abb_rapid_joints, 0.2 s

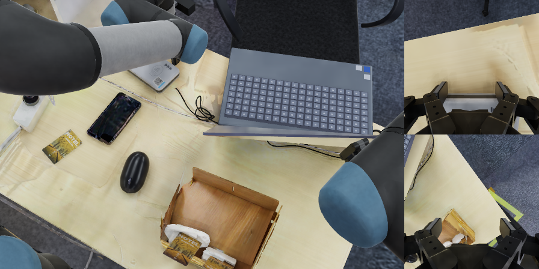R joints -204 -116 115 -90 -89 18, 337 -248 304, 1 1 -100, -66 -75 -2, 85. L joints -188 -56 96 -129 -90 7, 651 296 20, 0 0 -100, -25 -97 0, 70. Camera 12 -120 984, 42 20 -88, 43 -90 0
T_ROB_R: MoveAbsJ [-204.0,-115.8,115.4,-90.0,-89.2,17.8], vmax, fine, tool0;
T_ROB_R: g_MoveTo 85.0;
T_ROB_L: MoveAbsJ [-188.0,-55.9,95.6,-129.3,-90.0,6.6], vmax, fine, tool0;
T_ROB_L: g_MoveTo 69.8;

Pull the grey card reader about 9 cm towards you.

T_ROB_L: MoveAbsJ [-188.0,-56.3,96.3,-129.7,-90.0,6.6], vmax, fine, tool0;
T_ROB_L: g_MoveTo 70.0;
